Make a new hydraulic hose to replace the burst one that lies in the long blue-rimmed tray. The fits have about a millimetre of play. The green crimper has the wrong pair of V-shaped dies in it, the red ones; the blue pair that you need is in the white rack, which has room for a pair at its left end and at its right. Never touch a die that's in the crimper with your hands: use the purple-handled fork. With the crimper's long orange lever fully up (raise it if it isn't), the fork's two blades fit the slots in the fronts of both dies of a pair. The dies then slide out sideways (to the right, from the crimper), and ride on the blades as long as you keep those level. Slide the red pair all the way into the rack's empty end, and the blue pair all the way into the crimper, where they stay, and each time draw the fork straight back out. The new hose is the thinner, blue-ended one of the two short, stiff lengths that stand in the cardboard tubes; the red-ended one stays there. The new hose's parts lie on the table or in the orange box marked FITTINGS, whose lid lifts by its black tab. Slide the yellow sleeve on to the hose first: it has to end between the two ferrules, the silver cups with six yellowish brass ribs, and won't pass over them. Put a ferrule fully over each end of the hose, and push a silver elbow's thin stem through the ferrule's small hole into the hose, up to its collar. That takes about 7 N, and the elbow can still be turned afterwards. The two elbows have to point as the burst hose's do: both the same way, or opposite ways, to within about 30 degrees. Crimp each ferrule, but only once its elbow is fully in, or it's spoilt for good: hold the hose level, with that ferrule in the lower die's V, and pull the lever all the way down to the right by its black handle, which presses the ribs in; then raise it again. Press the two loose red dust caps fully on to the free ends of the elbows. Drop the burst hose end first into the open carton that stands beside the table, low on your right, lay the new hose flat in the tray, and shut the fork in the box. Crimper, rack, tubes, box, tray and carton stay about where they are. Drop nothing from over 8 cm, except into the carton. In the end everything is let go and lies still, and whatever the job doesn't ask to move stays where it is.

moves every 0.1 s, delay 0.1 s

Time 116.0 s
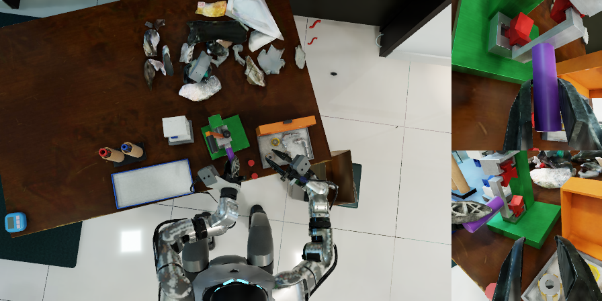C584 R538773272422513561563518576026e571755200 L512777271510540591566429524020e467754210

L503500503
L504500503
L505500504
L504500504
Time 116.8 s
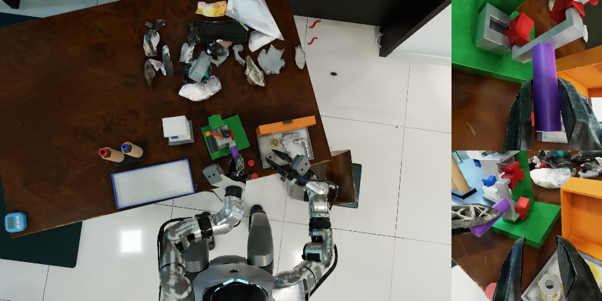C584 R538773272422513561563518576026e571755200 L515778272510541591566429525020e471754211

L503499503
L503498503
L504498503
L504498503
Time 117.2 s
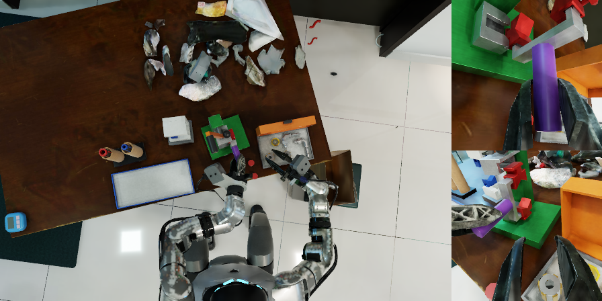C584 R538773272422513561563518576026e571755200 L516778273509541591566429525020e472754211

L504498503
L503498503
L504498503
L504498503
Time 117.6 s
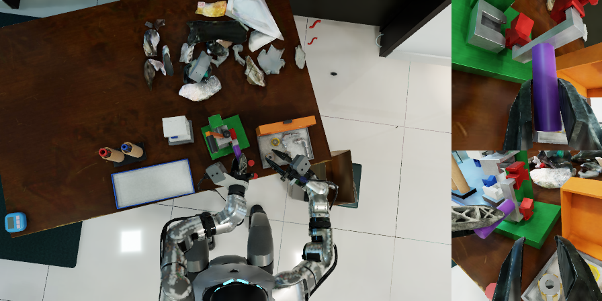C584 R538773272422513561563518576026e571755200 L517778273509541591566430525020e473754212

L504498503
L502498503
L502498502
L501498502
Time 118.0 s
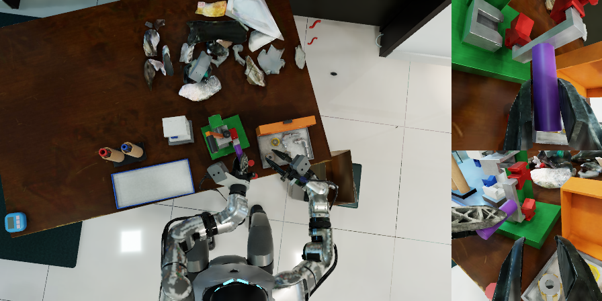C584 R538773272422513561563518576026e571755200 L517778273509541591566430525020e474754212

L501498502
L501498502
L501498502
L501498502
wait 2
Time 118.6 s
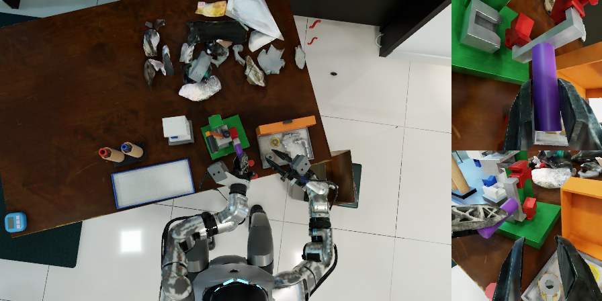C584 R538773272422513561563518576026e571755200 L518777274509541591566429525020e474754212

hold
L503499494
L505499489
L506499484
L506500484
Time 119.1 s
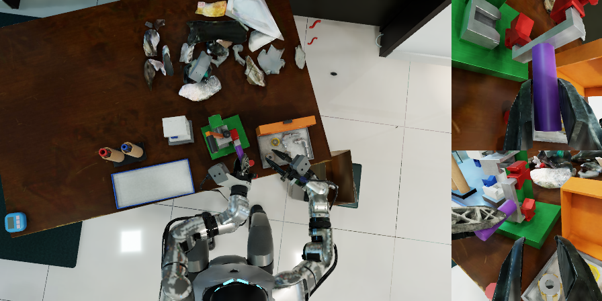C584 R538773272422513561563518576026e571755200 L519777271509541591566429525020e475754211

L506500483
L506500483501501499490
L506500482
L505500483
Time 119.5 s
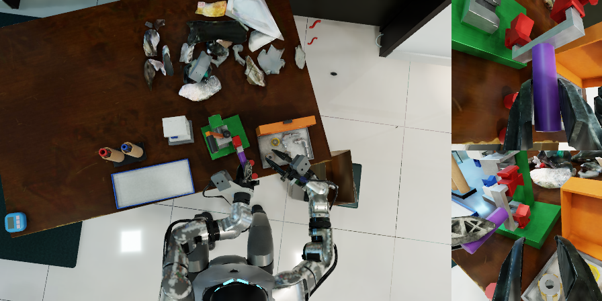C584 R538773272422513561563518576026e571755200 L520777267510540591566429525020e475755210

L500500485
L493501486
L489501486
L490500486
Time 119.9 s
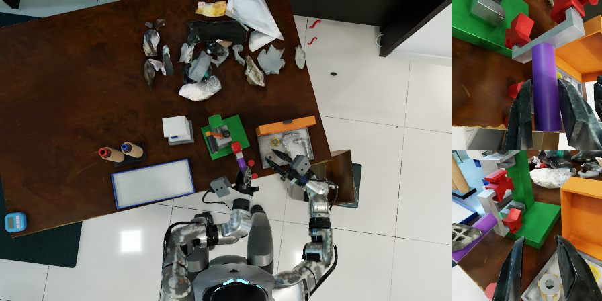C584 R538773272422513561563518576026e571755200 L519777262510540591566429524020e474756209

L489500488
L487501490
L486502491
L488501491
